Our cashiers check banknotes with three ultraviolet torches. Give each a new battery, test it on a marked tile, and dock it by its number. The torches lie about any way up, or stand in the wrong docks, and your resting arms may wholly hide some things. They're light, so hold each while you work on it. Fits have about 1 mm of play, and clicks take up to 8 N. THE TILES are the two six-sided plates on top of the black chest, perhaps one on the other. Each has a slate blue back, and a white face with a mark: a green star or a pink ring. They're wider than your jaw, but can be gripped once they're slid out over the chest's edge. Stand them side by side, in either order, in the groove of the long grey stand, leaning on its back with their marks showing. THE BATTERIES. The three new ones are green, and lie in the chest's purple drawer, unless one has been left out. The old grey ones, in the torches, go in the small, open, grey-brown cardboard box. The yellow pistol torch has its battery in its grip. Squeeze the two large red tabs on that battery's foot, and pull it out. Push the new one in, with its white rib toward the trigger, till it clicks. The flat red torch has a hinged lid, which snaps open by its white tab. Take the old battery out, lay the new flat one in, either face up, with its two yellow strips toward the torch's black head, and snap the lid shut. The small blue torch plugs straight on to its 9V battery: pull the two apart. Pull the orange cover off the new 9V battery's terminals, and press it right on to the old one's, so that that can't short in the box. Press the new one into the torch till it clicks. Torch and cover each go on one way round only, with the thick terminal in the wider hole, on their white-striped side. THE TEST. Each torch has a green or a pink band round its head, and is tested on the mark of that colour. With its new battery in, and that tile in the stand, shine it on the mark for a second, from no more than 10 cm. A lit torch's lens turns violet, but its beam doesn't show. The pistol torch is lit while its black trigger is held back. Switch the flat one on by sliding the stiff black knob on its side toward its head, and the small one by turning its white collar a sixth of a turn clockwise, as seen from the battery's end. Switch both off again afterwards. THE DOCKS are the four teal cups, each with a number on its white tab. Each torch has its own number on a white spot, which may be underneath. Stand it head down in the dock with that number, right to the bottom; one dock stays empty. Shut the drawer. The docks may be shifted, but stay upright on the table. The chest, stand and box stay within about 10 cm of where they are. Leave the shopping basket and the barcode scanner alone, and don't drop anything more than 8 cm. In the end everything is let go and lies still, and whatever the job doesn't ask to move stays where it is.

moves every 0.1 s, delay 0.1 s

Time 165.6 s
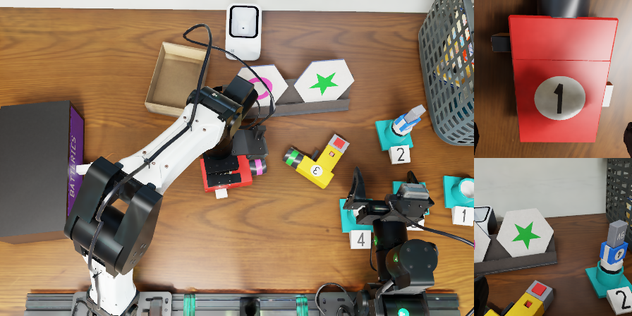C570 R572680307504508600600504496098 L493709319500600498520498402095

L497497499
L498498499
hold
hold
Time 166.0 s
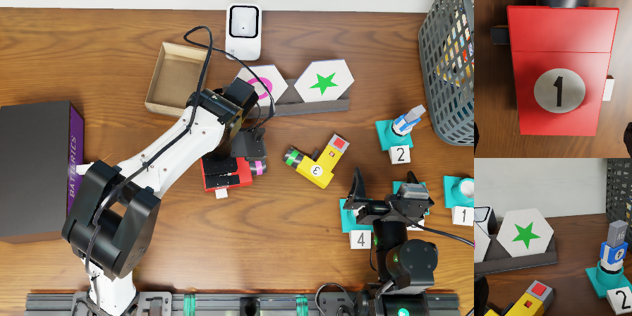C570 R572680307504508600600504496098 L492708319498600500519500402095

hold
L503509497500500498500
L506517495500501496500
L505515494499501497500
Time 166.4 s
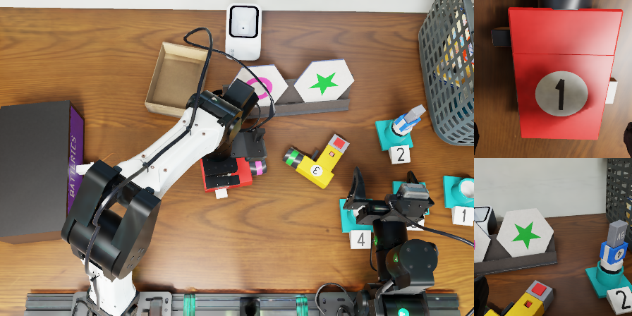C570 R572680307504508600600504496098 L493710319499600501519502402095

L503514495
L504514498
L503515497
L502515497
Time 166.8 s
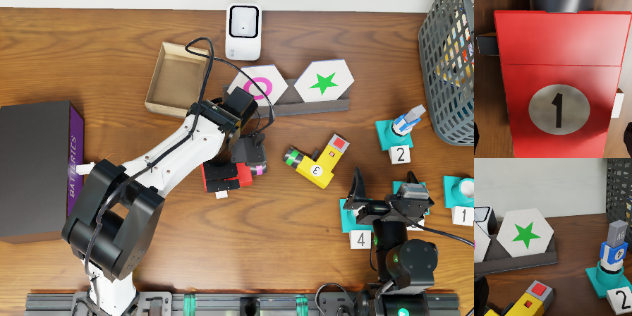C570 R572680307504508600600504496098 L493714318500600503518503402095

L502516496497500499500
L502517497497500499500
L501518496496500500500
L501518496496500500500
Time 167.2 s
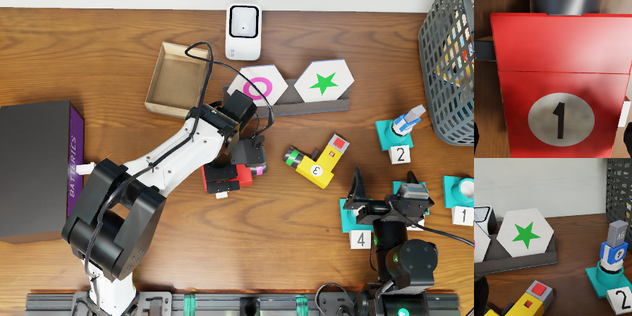C570 R572680307504508600600504496098 L493716319501600505518505402095

L501519495495500500500
L501517495495500501500
L501515495495500501500
L501513496496500500500
